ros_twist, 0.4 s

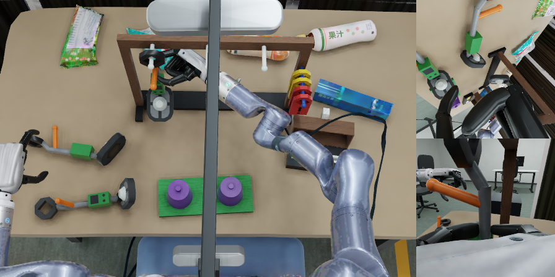R 523 130 213, -24 97 -7, 97 24 0, 12, tips -9 97 122, -23 102 146, -27 73 96, -43 81 86, -57 79 69. L 331 388 176, 50 -64 -59, 83 15 54, 84, tips 27 68 141, 42 140 148, 37 72 86, 53 78 76, 67 77 62. Camera -72 0 1278, 38 0 -93, 1 -100 0

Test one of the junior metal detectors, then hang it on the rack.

right_twist: {linear: {x: 0.001, y: 0.000, z: -0.005}, angular: {x: 0.00, y: 0.00, z: 0.00}}
right_gripper: {position: 0.000}
right_thumb: {thumb_x: 0.000, thumb_y: 0.000, thumb_z: 0.000}
right_index: {index_x: 0.000, index_y: 0.000, index_z: 0.000}
right_middle: {middle_x: 0.000, middle_y: 0.000, middle_z: 0.000}
right_ring: {ring_x: 0.000, ring_y: 0.000, ring_z: 0.000}
right_little: {little_x: 0.000, little_y: 0.000, little_z: 0.000}
left_twist: {linear: {x: 0.000, y: 0.000, z: 0.000}, angular: {x: 0.00, y: 0.00, z: 0.00}}
left_gripper: {position: 0.087}
left_thumb: {thumb_x: 0.000, thumb_y: 0.000, thumb_z: 0.000}
left_index: {index_x: 0.000, index_y: 0.000, index_z: 0.000}
left_middle: {middle_x: 0.000, middle_y: 0.000, middle_z: 0.000}
left_ring: {ring_x: 0.000, ring_y: 0.000, ring_z: 0.000}
left_little: {little_x: 0.000, little_y: 0.000, little_z: 0.000}
